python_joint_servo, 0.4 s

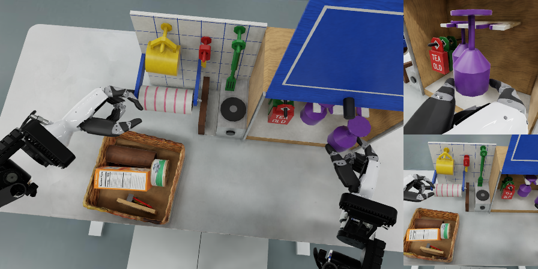R joints -16 -11 73 111 -90 -33 -16, 413 -274 133, 83 55 -4, 55 -83 -1, 48, tips -3 133 204, -1 183 211, -20 118 166, -41 124 160, -62 131 156. L joints -39 66 -19 -108 46 20 -22, 387 143 209, 10 -98 -19, 96 4 28, 16, tips 13 124 200, 15 161 215, 27 115 170, 49 119 164, 70 124 158. Camera 176 0 757, 32 3 -95, 13 -99 1
right.servo_j([-0.282, -0.184, 1.281, 1.946, -1.576, -0.574, -0.284])
right.gripper.move(0.048)
right.move_thumb(-0.003, 0.133, 0.204)
right.move_index(-0.001, 0.183, 0.211)
right.move_middle(-0.020, 0.118, 0.166)
right.move_ring(-0.041, 0.124, 0.160)
right.move_little(-0.062, 0.131, 0.156)
left.servo_j([-0.682, 1.159, -0.335, -1.877, 0.803, 0.348, -0.375])
left.gripper.move(0.016)
left.move_thumb(0.013, 0.124, 0.200)
left.move_index(0.015, 0.161, 0.215)
left.move_middle(0.027, 0.115, 0.170)
left.move_ring(0.049, 0.119, 0.164)
left.move_little(0.070, 0.124, 0.158)

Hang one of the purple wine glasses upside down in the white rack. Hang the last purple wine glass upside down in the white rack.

right.servo_j([-0.275, -0.182, 1.282, 1.937, -1.574, -0.571, -0.288])
right.gripper.move(0.000)
right.move_middle(-0.019, 0.118, 0.166)
left.gripper.move(0.023)
left.move_index(0.015, 0.160, 0.215)
